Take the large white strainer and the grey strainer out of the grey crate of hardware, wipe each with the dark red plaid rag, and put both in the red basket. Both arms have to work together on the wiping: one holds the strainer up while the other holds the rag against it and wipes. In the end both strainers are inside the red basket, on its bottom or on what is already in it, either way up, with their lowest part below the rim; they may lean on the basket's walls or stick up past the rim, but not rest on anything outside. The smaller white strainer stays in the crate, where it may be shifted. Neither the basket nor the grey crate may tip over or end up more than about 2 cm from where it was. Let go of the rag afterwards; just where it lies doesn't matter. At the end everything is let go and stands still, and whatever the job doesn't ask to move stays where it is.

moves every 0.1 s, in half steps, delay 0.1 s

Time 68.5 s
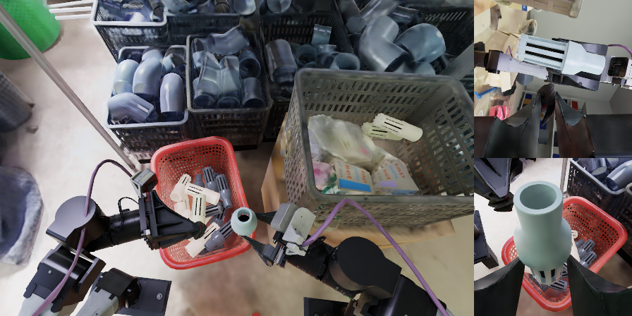C563 R509619277415523548548495588044 L485621276594514532508402520015

R457596551499462443490 L429610566473460522490
R455592552502458447490 L427610564473460522490
R460600553502452449490 L421612563471460523490
R462610553500448451490 L415614562469460523490
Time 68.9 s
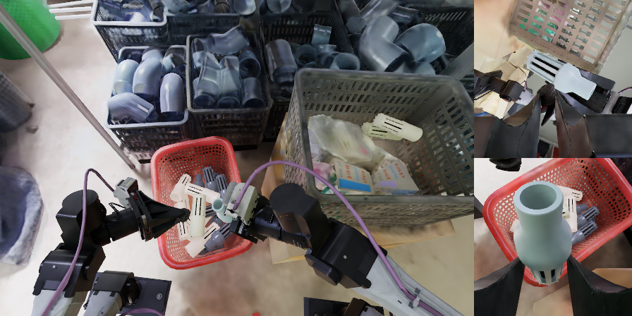C563 R503638287423556532531488594044 L473640288580533551509411544014

R463616550501444453490 L403614556470458527490
R465618546501442457490 L398616548470460529490
R465618538504438461490 L393618541468462529490
R469620533506436463490 L390620533466464530490
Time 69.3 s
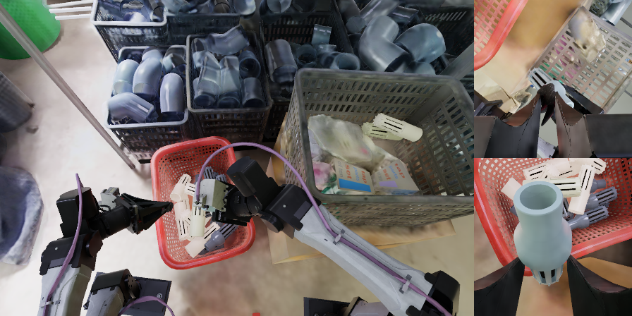C563 R497660295439578512504488599044 L457658297561553560503424565014

R470620527507432465490 L388624522462466528490
R471620521507430465490 L387624514460468529490
R472622516509430466490 L386626506460470527490
R474624512509428466490 L387626500458472527490
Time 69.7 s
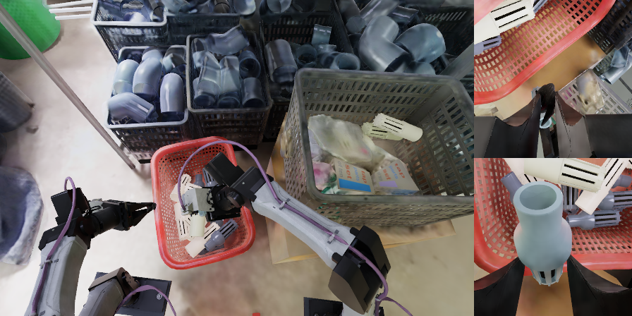C563 R494680301457590495472492596044 L439678302542572556493442581014

R477632506507426465490 L393632490455474525490
R479638507507426465490 L397634486453476524490
R485640508505428467490 L402638479453478522490
R493636509505432469490 L405640476453478522490
